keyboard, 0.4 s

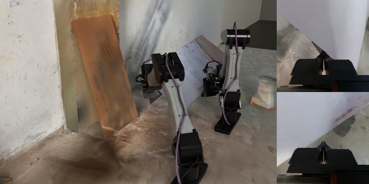R 349 620 1426, -39 43 82, 91 5 41, 0. L 60 590 1350, 7 45 89, 99 -13 -2, 0. Camera 631, -1 39 92, 100 1 0

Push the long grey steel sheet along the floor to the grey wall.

R> a1 f12 w1
